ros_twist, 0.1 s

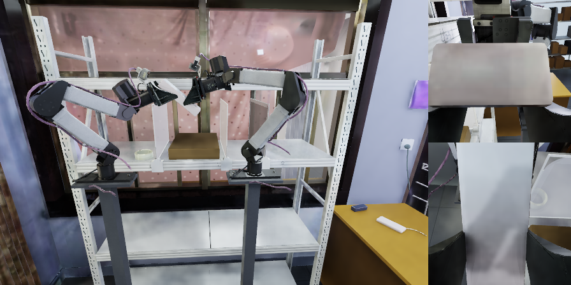R 115 -19 328, 0 96 -26, 100 1 6, 62. L 113 27 354, -2 -92 39, -100 0 -6, 62. Camera -778 -92 405, 96 -5 -29, -6 -100 0

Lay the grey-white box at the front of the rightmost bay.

right_twist: {linear: {x: 0.000, y: 0.000, z: 0.000}, angular: {x: 0.00, y: 0.00, z: 0.00}}
right_gripper: {position: 0.021}
left_twist: {linear: {x: 0.000, y: 0.000, z: 0.000}, angular: {x: 0.00, y: 0.00, z: 0.00}}
left_gripper: {position: 0.028}
